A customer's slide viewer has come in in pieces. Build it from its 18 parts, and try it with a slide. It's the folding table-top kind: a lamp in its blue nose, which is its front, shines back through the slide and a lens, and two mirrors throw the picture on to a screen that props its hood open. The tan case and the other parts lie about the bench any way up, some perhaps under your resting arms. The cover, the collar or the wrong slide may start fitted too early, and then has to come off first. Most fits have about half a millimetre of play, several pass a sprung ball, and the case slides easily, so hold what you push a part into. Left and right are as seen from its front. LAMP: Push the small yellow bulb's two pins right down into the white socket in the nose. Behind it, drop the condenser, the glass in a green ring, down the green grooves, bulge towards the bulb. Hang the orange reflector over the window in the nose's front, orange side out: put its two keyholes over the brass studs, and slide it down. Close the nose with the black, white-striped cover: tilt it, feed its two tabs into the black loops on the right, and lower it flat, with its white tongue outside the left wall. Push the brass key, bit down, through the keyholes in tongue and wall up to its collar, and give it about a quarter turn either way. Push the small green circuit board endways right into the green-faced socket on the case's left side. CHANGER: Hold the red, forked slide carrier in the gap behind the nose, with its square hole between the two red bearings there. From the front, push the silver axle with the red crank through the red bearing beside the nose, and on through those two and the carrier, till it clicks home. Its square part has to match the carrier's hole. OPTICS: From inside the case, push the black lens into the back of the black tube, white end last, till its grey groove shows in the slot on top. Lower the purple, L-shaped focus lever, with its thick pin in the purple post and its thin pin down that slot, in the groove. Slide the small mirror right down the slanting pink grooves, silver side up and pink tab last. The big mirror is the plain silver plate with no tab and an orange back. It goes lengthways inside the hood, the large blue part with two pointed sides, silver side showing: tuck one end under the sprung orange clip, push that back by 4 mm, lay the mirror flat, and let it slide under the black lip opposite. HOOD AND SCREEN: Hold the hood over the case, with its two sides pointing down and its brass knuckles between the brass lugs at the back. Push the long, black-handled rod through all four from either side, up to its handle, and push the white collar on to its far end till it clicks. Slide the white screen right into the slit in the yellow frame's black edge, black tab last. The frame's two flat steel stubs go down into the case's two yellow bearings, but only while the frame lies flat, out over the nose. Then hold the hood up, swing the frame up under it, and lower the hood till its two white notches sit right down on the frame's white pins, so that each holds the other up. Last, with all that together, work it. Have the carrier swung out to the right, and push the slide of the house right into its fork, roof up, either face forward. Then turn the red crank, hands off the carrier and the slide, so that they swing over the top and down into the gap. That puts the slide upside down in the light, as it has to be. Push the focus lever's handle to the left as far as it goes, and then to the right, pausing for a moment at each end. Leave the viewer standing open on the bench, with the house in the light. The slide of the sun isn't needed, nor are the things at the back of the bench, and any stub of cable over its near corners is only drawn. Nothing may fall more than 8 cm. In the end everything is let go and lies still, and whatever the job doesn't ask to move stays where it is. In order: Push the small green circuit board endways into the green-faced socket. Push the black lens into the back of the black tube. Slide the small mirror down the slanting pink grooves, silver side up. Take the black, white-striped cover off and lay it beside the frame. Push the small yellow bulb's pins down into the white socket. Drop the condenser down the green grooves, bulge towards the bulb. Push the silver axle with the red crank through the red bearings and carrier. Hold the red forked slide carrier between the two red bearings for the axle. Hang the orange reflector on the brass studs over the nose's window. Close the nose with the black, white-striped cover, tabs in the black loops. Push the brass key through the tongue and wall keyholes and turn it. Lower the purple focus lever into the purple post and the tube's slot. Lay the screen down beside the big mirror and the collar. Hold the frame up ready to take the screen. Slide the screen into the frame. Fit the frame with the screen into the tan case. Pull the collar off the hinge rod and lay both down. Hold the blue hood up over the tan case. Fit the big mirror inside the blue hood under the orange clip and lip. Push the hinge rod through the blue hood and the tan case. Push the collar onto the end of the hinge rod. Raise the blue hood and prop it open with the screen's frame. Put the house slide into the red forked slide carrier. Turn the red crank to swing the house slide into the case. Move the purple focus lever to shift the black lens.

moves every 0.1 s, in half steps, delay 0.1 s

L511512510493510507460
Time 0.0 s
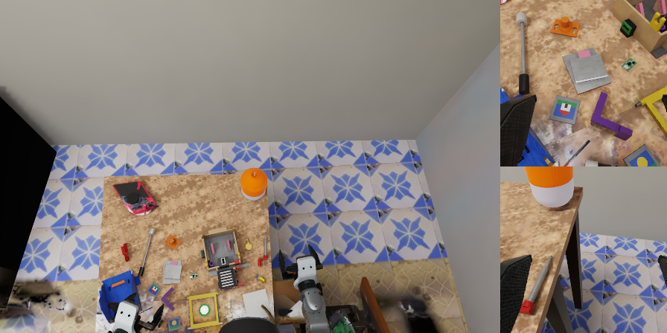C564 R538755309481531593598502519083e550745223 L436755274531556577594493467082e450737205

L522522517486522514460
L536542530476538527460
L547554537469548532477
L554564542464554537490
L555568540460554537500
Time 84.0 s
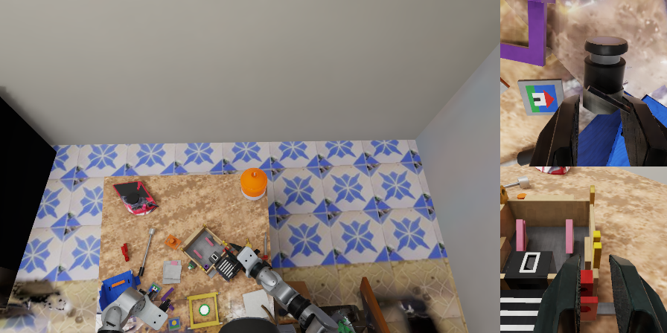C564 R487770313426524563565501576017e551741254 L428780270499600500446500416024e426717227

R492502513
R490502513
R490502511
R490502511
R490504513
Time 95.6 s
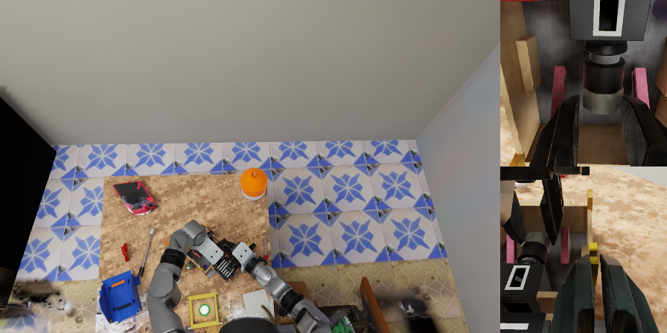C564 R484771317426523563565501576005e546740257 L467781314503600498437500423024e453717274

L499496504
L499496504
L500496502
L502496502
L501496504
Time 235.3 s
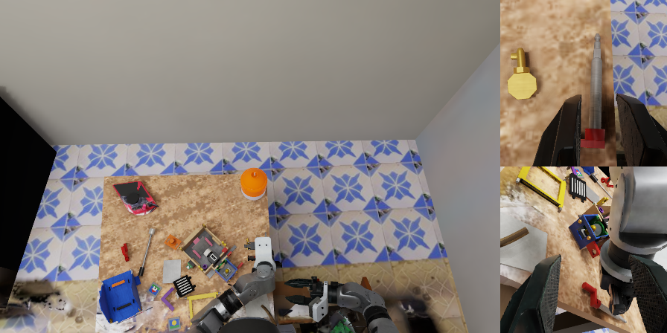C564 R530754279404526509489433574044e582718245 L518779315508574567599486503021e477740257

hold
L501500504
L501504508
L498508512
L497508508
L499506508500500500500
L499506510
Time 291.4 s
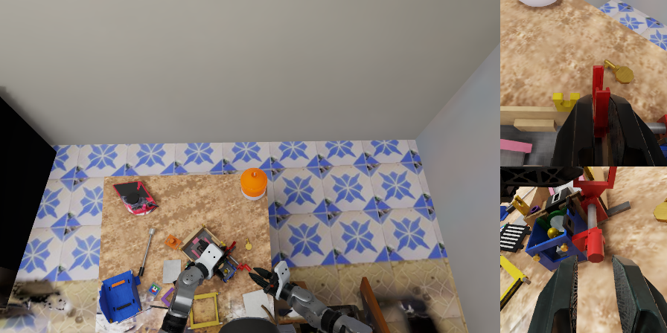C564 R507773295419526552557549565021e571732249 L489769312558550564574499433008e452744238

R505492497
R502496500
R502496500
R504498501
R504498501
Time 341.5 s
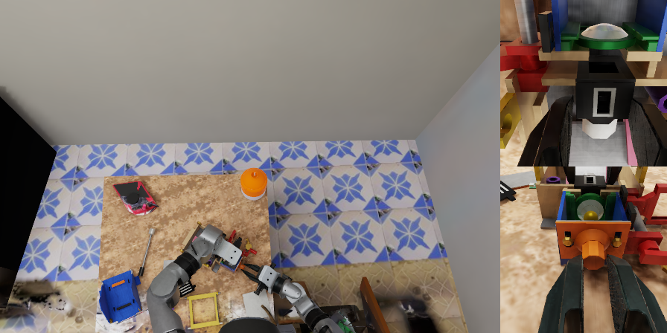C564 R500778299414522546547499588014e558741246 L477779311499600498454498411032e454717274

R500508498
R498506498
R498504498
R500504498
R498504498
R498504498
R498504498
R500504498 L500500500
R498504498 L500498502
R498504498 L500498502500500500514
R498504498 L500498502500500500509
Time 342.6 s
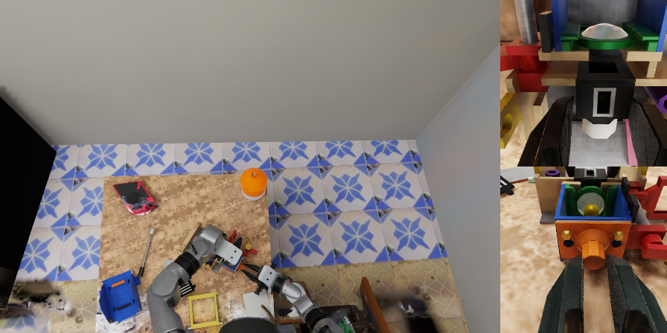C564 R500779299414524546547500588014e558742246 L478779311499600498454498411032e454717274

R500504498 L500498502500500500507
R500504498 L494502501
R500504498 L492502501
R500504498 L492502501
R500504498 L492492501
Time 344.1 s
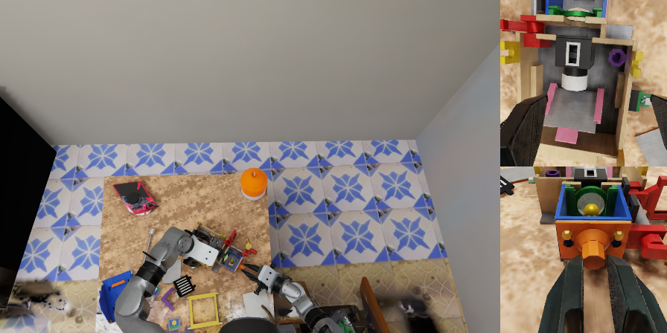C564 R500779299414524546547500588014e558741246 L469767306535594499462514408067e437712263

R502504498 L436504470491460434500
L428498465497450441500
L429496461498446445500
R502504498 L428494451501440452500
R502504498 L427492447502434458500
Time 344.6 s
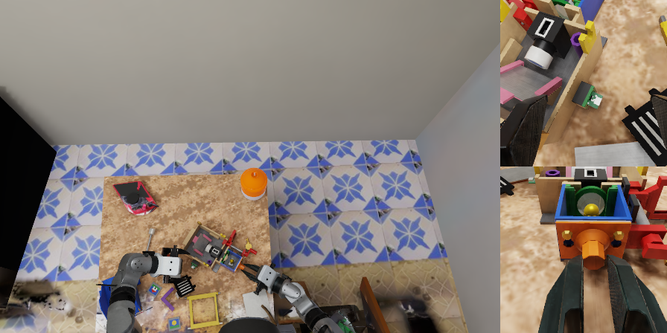C564 R500779299414524546547500588014e558742246 L458770296574567511501516401067e431719251

L430498439498432473500
L444502439495436481500
L461518446485452492500
L478532456481464495500
L485538467480478501500
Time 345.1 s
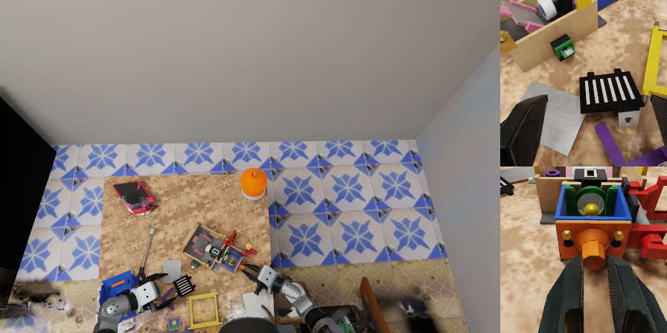C564 R500779299414523546547500588014e558742246 L448771284574553542545507411067e426718234

L485542465477486505500
L486530474481492505500
L488524474485496504500
L487516476489498504500
L487514478489498504500
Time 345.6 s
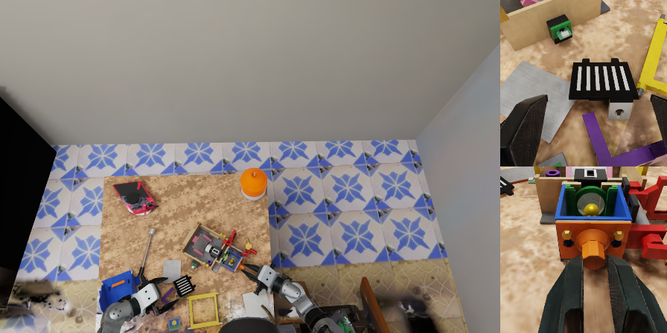C564 R500779299414523546547500588014e558742246 L448775282571555544552501415067e426718233

L485514480491498507500
L483514479491498507500
L483512477491500507500
L485512478491500507500
L485512478491500507500
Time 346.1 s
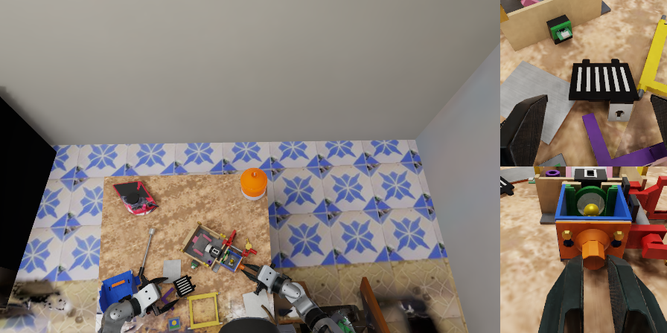C564 R500779299414523546547500588014e558742246 L448775282571555544553500415067e426718232

L485514478491500507500
L483514477489500506500
L483514477489500506500
L483514477491498507500
L483512479491498507500
L485512480491498507500
L485512480491500507500e500498488
L485512478491500507500e500500488
L483512479491500507500
L487512480491502507500
L487514480491500505500
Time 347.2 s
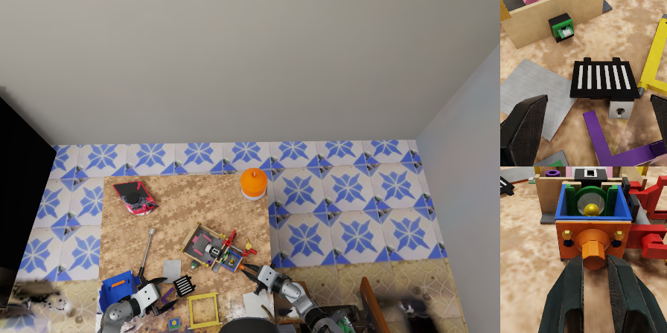C564 R500779299414523546547500588014e558742246 L447775282570555545553501415067e426718231

L487514480491500507500
L487514480491500507500
L485512480491500507500
L485512480491500507500
L485512480491500507500
L488510482493500505500
L490508486493500505500
L490508486495500505500
L490510484493500505500
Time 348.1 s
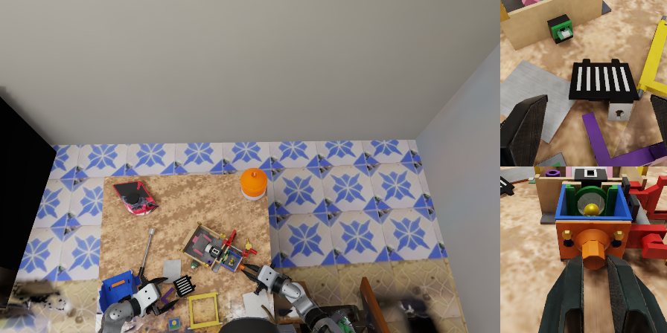C564 R500779299414523546547500588014e558742246 L448775282571555544553500415067e426719231

L488510484493500505500
L488512482493500505500
L488512482493500505500
L486512482493500505500
L486510482491500507500
L486512482491500507500
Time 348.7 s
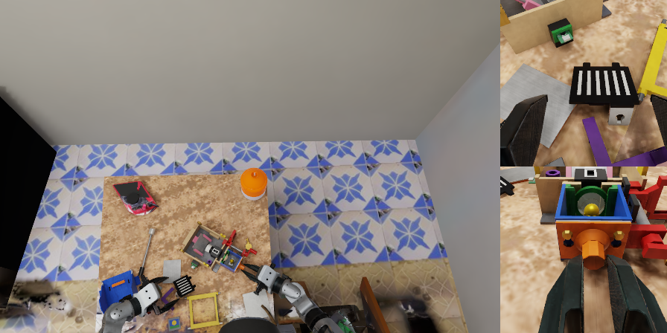C564 R500779299414523546547500588014e558742246 L448775283571554545553500415067e427719232

L486512482491500507500
L486512482493500505500
L486512482493500507500
L486512482493500507500
L487512480491500507500
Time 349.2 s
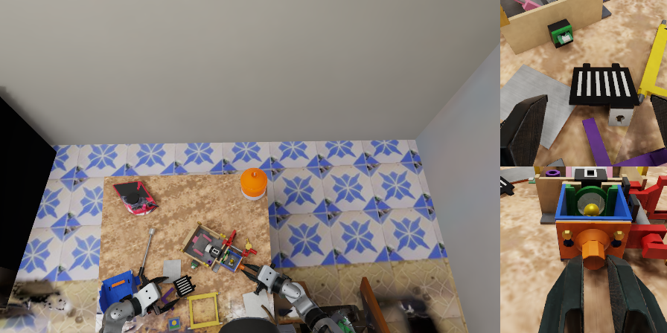C564 R500779299414523546547500588014e558742246 L449775283571554545553500415067e427719232

L485512480491500507500
L485512480491500507500
L485512480491500507500
L485512480491500507500
L485512480491500507500
L485512480491500507500
L485512480491500507500
L488510484493500505500
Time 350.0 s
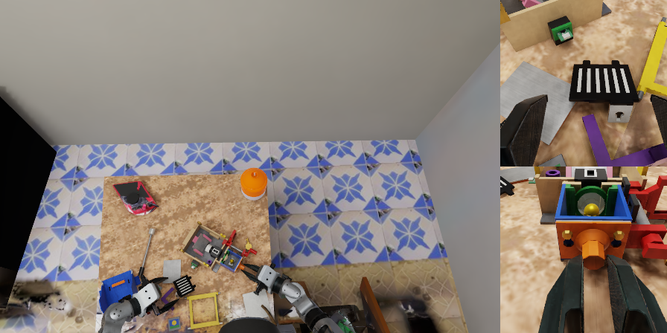C564 R500779299414523546547500588014e558742246 L448775282571555544553500415067e426718231

L494508489
L495506491
L495506493
L497504493
L497504493
L497504493
L497504493
L497504493
L497504493
L497504493
L499504496
L499504496
L499504496
L500508498498502502500
L502512498495502503500
L504516499493504503500
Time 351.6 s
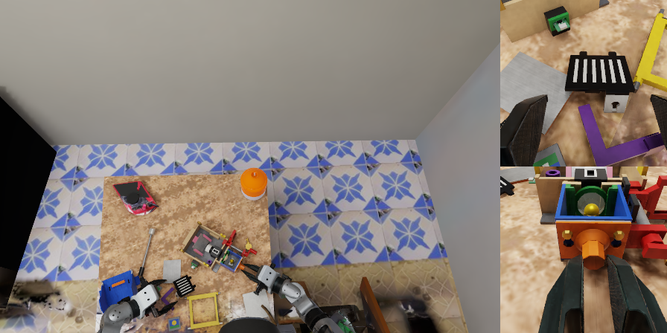C564 R500779299414523546547500588013e558742246 L447776281570557543553499415067e426718231

L506516499
L508514501
L508514501
L506510501
L504506501
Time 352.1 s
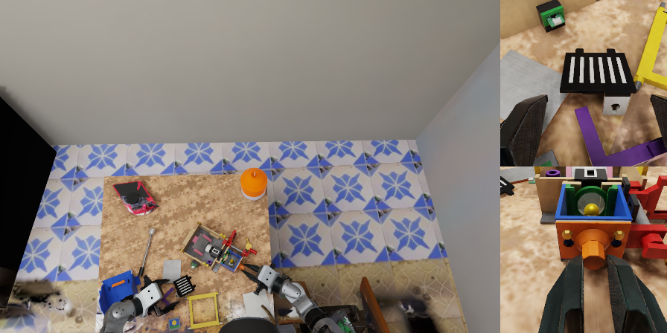C564 R500779299414523546547500588013e558742246 L449779281570559541552497414067e427719232

L500504500
hold
hold
hold
hold
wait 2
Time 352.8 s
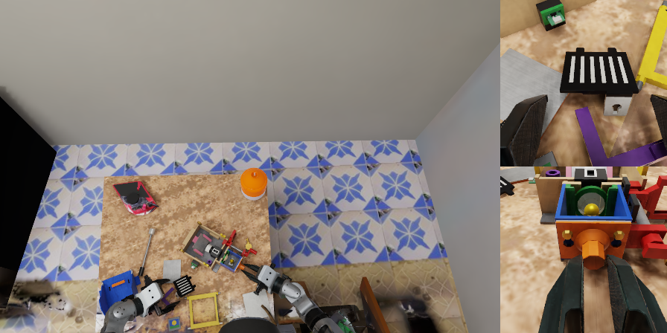C564 R500779299414523546547500588013e558742246 L449779281570559541552497415067e427720232

hold
L504502503
L508504503
L511506506
L509504505
L512504504
L510506503
L511508506
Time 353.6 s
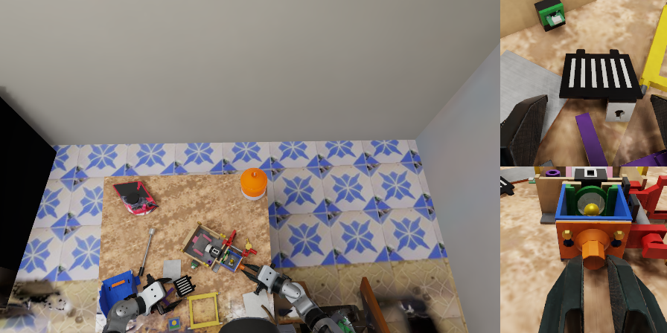C564 R500779299414523546547500588013e558742246 L450780282570559541552497415067e427721233

L509506505
L504504503
hold
L500500500500498500460
L500500500500498498460
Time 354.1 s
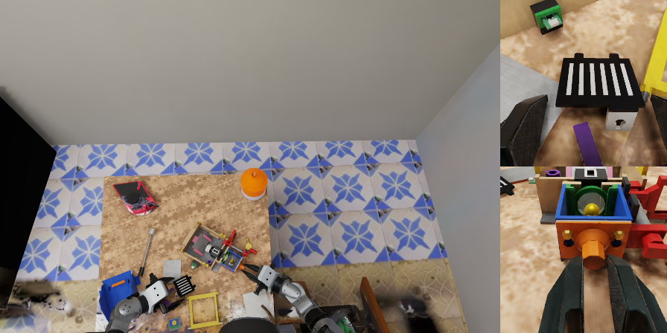C564 R500779299414523546547500588013e558742246 L451781283570559540552497415060e428721234

L502498500500500498460
L500500498500500500460
L500500498500500500460
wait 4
L504482501
L506466501
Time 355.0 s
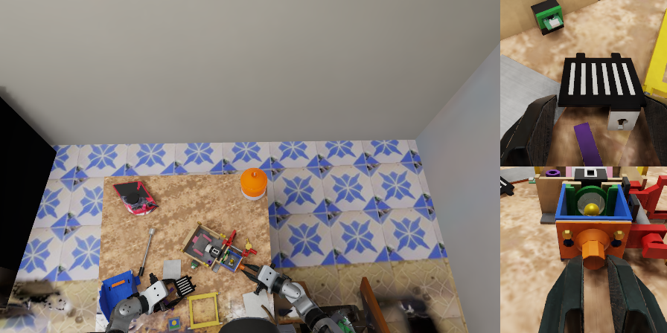C564 R500779299414523546547500588013e558742246 L451781283570559541552497415054e428721233

L534452503497504492490
L559446509497506481490
L599458502494510471490
L619470499495514465490
L632474507503508466490
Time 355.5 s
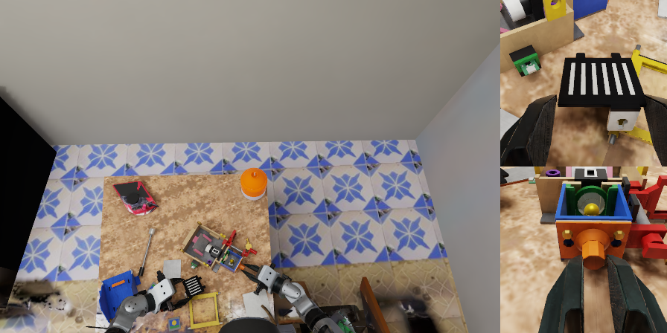C564 R500779299414523546547500588013e558742246 L462773282577554535547490412054e426716233

L632472511510500471490
L605466526518480485490
L584460536523464493490e511528481
L548460543520448503490e508520475
L525460548515440506490
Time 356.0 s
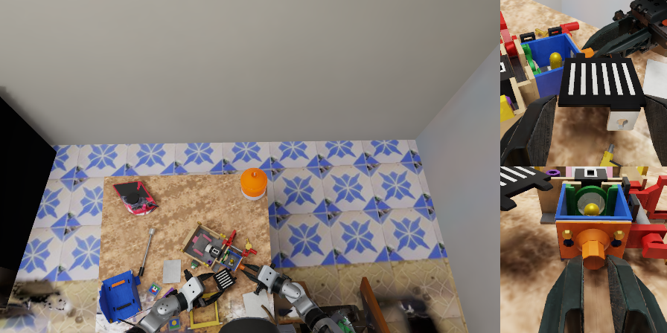C564 R500779299414523546547500588013e558742246 L484768287577539550557490419054e428723233

L505474547510438512490
L503490535503442508490
L503504521501458508490
L506512511499474504490
L510508503500490502490
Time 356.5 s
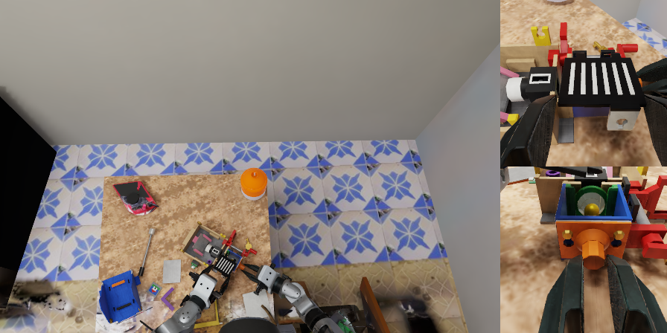C564 R500779299414523546547500588013e558742246 L484767295547542577586498449054e431728230

L510498501
L506494501
L508492501
L510490501
L508490499
L508492499
L510490499
L510490499
L510490499
L510490499
L510490499
L508492499
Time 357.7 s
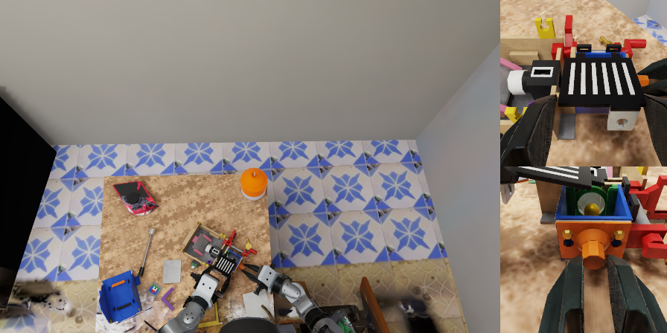C564 R500779299414523546547500588013e558742246 L485768296544543579588499452054e432730230

L506494501
L504496501
L504496501
L504498501
L504498501
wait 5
L501506506
L503512510
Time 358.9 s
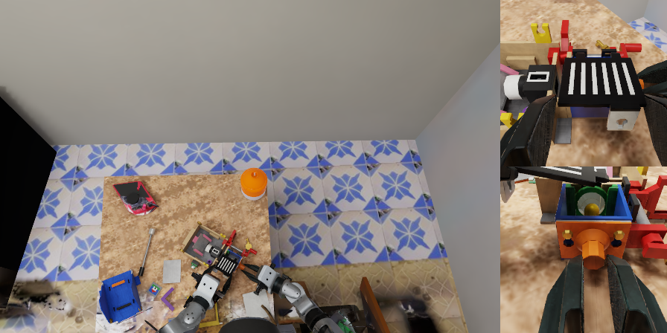C564 R500779299414523546547500588013e558742246 L486767296545542579587499451054e433730230

L502516512
L501514508
L501512506
L501512506
L501512506
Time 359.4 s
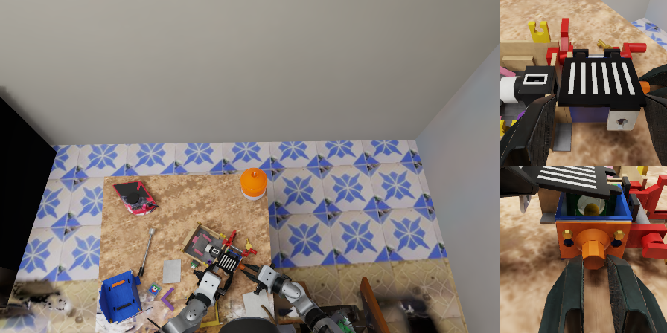C564 R500779299414523546547500588013e558742246 L487770298545542579587499451054e434732231

L501514506
L499510506
L499506504
hold
hold
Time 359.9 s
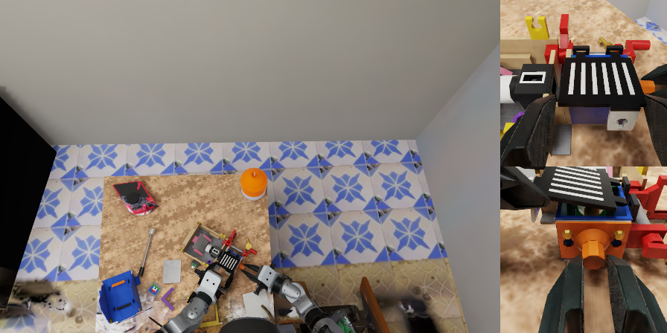C564 R500779299414523546547500588013e558742246 L487771299545542579587499451054e435733232

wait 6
L502502502498498498490
L505504505
L505504507
L505506509
L503502508
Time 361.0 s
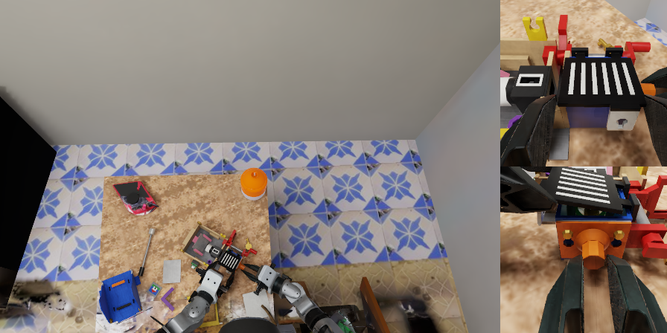C564 R500779299414523546548500588013e558742246 L488772300544542579588498452054e436734232

L505502509
L505502509
L505502507
L501502504
hold
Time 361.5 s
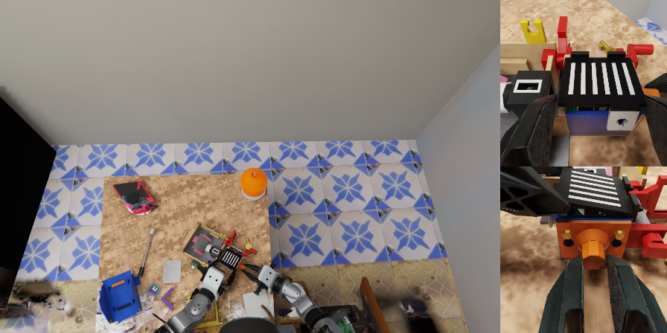C564 R500779299415523546548500588013e558742246 L488772301544542579588499452054e437735234

L500500500
hold
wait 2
L500502498505500497490
L498504498511500494490
L498506498518500490490
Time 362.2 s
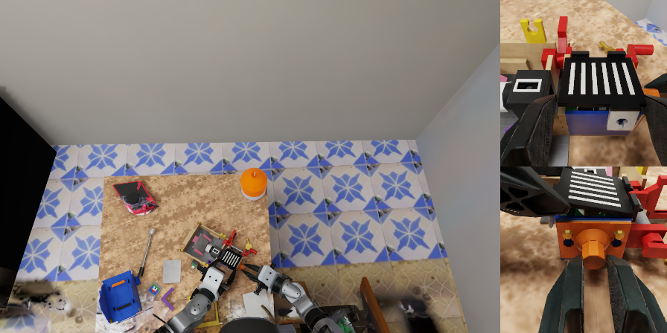C564 R500779299415524546548500588013e558742246 L488773301545541580588498452054e438736233

L498506498519500493490
L498508498519500493490
L498508498517502492490
L498506498511502496490
L498504498
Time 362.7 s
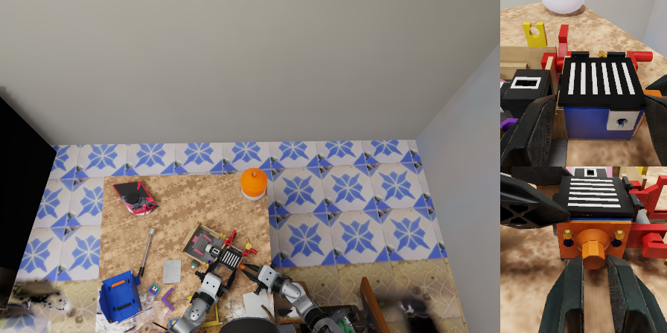C564 R500779299415524546548500588013e558742246 L488774301547527584588498452054e441738231

L500500500
hold
hold
hold
hold
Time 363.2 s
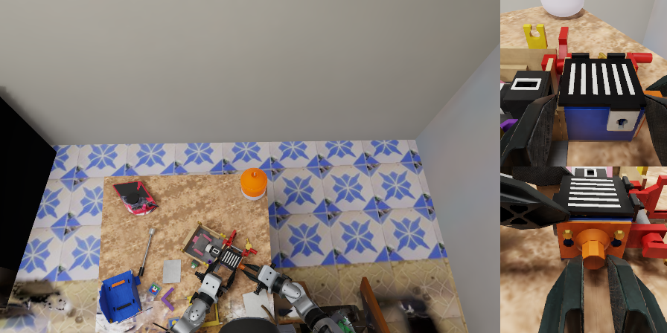C564 R500779299415524546548500588013e558742246 L488774301547526584587498452054e441739230

hold
L500500500500500500514
hold
hold
L498500500500498500492
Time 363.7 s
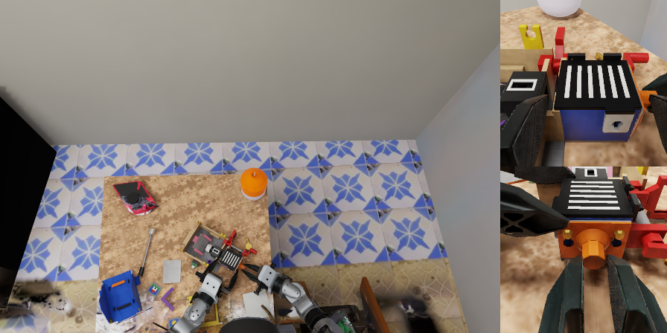C564 R500779299415524546548500588013e558742246 L489773301548526584587498450065e441739231

L496500501500498500491
L498500500500500500495
hold
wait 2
L495492493
L492484487
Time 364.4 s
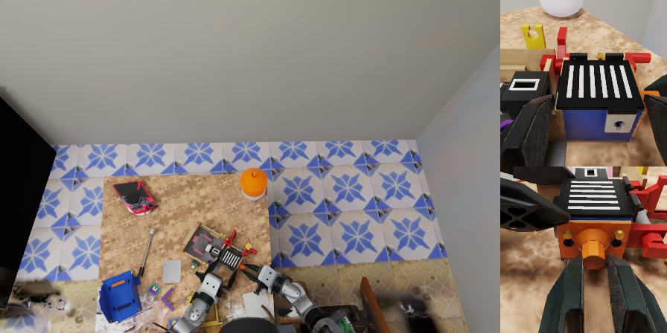C564 R500779299415524546548500588013e558742246 L489773301548526584587498451058e441738230

L489474478
L488468474
L488468474
L489470478
L494482487
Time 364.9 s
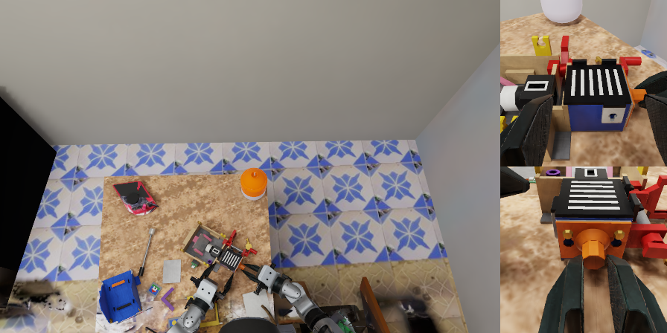C564 R500779299415524546548500588013e558742246 L486768296548526584587500450058e436734227

R500500502 L497492495
R500500502500500500514
R500500502500500500509
R500498502500500500506
R494478511507502505500
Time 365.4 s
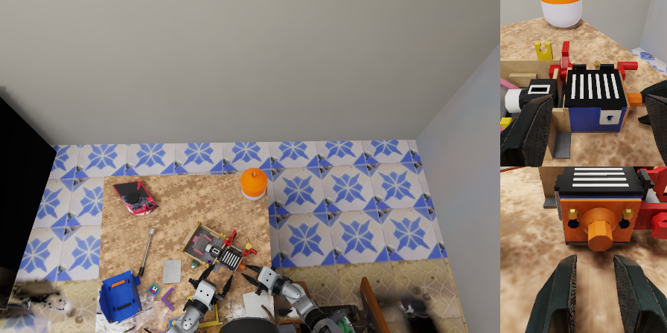C564 R501782297415528545547502588022e558742246 L486766296548525584587499450058e435733226

R494480511507502505500
R494482511507502505500
R503482505507500505500
R510478501505500505500
R516476498505500505500
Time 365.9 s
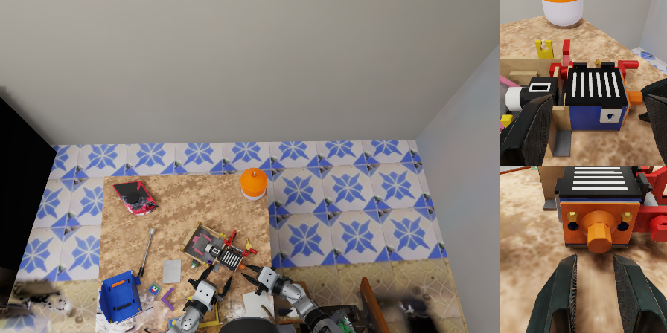C564 R501782297415527545547501588022e558741246 L485766295548526584587499451058e435733226

R512474500505502507500
R510476503505502507500
R507476505505502507500
R507476505507502505500
R507476505507502505500
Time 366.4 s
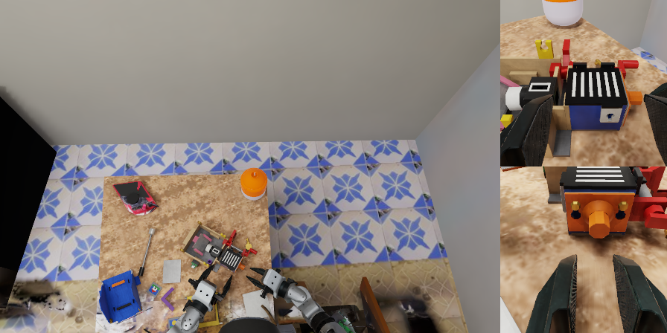C564 R504781295415528544547501589022e562741244 L485766295548526584587499451058e435733226

R509478505507502505500
R505478507507502507500
R503478508505502507500
R499480510505502507500
R499482510505502505500
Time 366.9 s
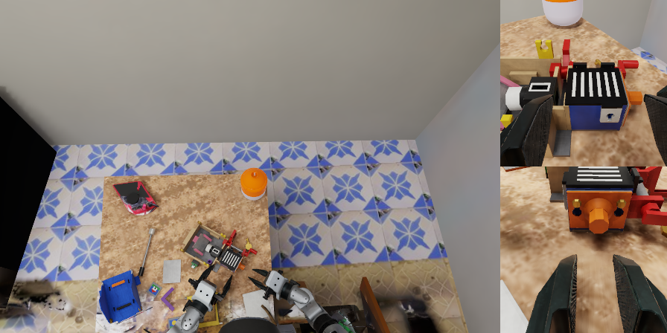C564 R506780294415527545546501589022e563740243 L485766295548526584587499451058e435733226

R499484510505502505500
R499484510505502505500
R499484510505502505500
R499484510505502505500
R499484510505502505500
R499486510503502505500
R499490508
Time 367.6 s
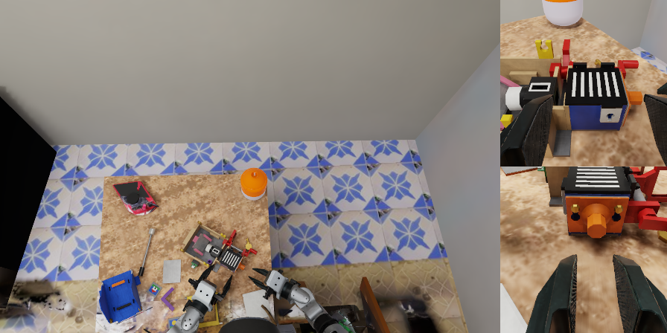C564 R506779295414525545547500588022e563740243 L485766295548526584587499451058e435733226

R497492504
R497494504
R497494504
R498496502
R497496504
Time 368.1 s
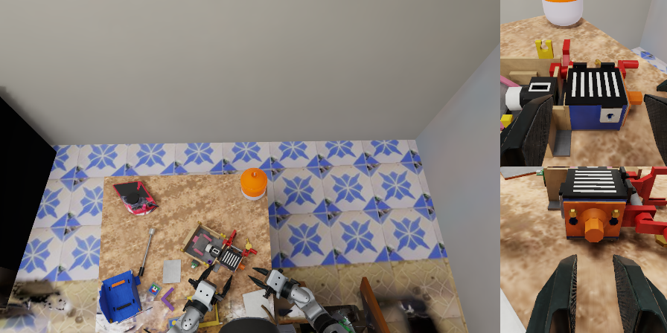C564 R506778295414524545547500588022e563740243 L485766295548526584587499451058e435733226

R499496504
R498496502
R500496502
R500496502
R498496502
R498496502
R498496502
R498496502
R498496502
R498496502
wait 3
L500486502502512502480
L499472506505524507480
L498470512508544513488
